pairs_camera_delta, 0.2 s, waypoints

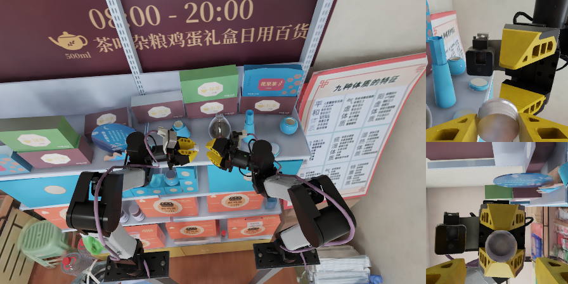R -11 27 835, -94 -27 21, 2 58 82, 47. L -66 24 839, 99 -13 5, 13 77 -62, 27. Camera 867, -3 -57 -82

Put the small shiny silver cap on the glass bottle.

R: position x=+30 y=-2 z=+6 rotation rx=+3.9 ry=+2.4 rz=+1.0 grip=+4 | L: position x=-10 y=+8 z=-23 rotation rx=-7.5 ry=-2.2 rz=-1.9 grip=-27
